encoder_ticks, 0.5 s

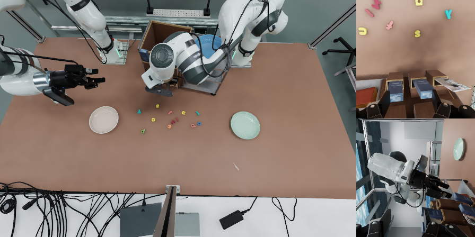R joints -36 5 29 -121 77 78 -38, 484 -309 432, -17 99 -1, 0 -1 -100, 56. L joints -34 44 -22 -57 -5 90 -42, 408 -57 277, -34 -10 -94, -15 -97 16, 68. Camera 837 26 930, -32 0 -95, -2 100 1
1635,2108,2374,669,2926,2932,1616,56,1656,2543,1797,1402,1987,3068,1572,68

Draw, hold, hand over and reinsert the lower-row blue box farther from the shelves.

1635,2108,2374,669,2926,2932,1616,56,1686,2530,1787,1377,1958,3083,1593,68
